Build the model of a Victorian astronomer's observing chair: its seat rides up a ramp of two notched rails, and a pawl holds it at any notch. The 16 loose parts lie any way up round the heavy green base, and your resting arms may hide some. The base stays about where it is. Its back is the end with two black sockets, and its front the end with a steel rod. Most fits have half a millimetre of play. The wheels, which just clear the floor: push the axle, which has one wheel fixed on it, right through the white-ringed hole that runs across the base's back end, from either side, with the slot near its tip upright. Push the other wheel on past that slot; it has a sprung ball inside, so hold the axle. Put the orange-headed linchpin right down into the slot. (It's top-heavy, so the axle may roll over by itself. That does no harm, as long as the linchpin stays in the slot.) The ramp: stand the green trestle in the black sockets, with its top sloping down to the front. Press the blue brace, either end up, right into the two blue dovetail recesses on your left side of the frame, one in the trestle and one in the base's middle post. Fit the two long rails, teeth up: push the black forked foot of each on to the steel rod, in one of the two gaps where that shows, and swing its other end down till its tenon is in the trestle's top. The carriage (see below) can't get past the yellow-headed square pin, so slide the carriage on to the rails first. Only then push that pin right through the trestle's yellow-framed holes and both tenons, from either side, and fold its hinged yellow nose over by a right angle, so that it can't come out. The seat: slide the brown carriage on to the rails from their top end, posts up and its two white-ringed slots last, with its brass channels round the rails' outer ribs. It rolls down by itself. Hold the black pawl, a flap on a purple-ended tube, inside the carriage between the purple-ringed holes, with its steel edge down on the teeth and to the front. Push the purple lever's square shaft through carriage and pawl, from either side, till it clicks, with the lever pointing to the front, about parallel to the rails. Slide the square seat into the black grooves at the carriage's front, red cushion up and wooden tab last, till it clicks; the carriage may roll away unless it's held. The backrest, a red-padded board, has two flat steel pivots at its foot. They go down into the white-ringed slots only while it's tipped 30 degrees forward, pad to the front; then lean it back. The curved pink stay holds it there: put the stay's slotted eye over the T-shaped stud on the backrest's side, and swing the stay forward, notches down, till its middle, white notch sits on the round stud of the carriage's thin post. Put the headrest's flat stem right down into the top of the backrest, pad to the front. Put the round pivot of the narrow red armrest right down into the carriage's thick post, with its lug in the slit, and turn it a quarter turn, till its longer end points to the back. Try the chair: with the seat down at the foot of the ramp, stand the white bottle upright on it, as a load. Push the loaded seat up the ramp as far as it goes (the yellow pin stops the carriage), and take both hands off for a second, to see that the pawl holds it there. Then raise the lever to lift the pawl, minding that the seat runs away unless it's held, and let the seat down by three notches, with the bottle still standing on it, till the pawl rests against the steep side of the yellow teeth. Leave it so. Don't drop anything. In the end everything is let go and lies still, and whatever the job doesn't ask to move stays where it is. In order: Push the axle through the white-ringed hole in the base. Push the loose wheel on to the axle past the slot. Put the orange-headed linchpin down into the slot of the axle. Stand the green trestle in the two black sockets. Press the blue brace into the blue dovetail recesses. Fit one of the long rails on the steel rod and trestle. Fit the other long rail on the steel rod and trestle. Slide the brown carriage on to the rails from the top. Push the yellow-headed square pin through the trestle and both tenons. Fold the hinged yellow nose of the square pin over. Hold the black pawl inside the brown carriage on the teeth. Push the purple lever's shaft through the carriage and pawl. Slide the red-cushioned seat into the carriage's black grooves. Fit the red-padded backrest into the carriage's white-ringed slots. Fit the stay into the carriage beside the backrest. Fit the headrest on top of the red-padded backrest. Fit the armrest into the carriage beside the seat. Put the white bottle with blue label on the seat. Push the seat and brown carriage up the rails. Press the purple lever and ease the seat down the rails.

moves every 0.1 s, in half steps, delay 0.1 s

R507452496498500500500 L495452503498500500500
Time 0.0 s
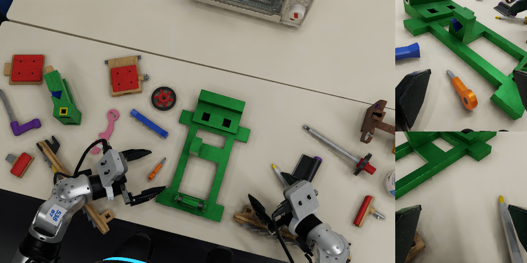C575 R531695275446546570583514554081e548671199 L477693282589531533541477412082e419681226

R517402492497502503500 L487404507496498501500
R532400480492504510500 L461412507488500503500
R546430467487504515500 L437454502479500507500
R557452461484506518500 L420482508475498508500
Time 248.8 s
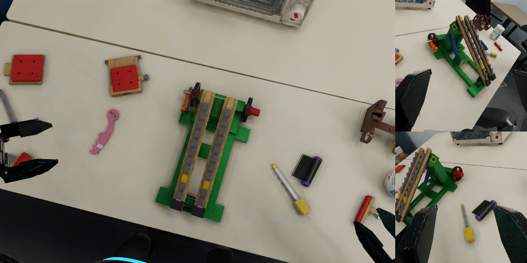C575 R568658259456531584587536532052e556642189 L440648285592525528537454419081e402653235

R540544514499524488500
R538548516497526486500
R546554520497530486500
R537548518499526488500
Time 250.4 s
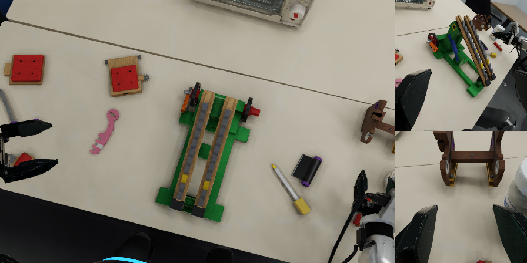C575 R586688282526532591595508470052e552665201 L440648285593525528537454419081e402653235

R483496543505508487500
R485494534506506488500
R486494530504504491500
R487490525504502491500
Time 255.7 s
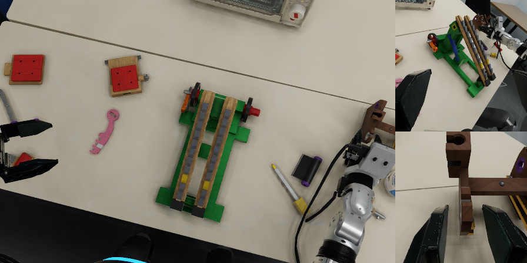C575 R587692303536525590593501463031e548669223 L440648285593525528537454419081e402653235

hold
hold
hold
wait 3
R500498500500500500469
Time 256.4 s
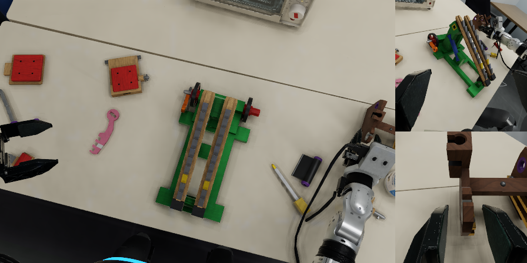C575 R587692303536525590593501463031e548669223 L440648285593525528537454419081e402653235

R500498500500500500469
R500488500500500500483
R500480498500500500494
R500460498500500500494
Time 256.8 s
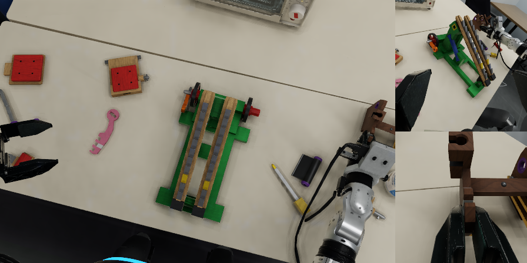C575 R586692303535527590593500463007e549669223 L440648285593525528537454419081e402653235

R504440499502500500494
R504446501
R502468502
R504486499
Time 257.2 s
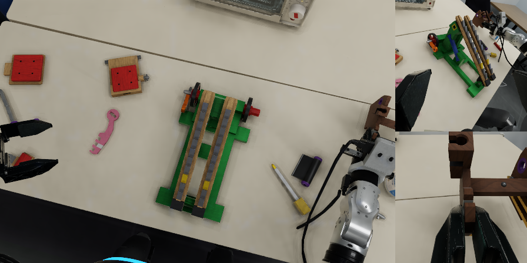C575 R586686303534527590593500464007e550667221 L440648285593525528537454419081e402653235

R507486496
R508486498
R508484498
R508484498506502499494
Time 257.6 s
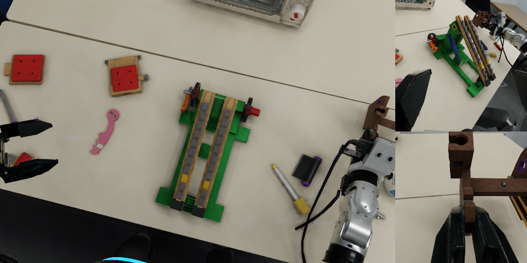C575 R586686303534528590593500464007e550667221 L440648285593525528537454419081e402653235

R508484498505504497494
R508484498505502497494
R506484501
R506486501
R506486499
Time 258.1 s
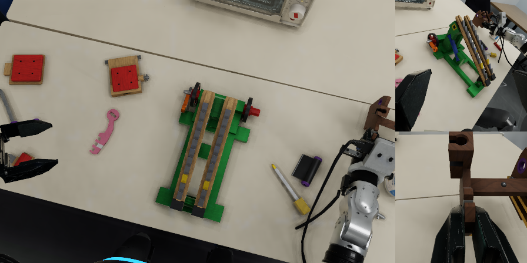C575 R586686303535527590593500464007e550668221 L440648285593525528537454419081e402653235

R506486499
R506486501
R506486501
R506486501
R506486501
R506486501
R506486501
R504484501
R504484501
R504486501
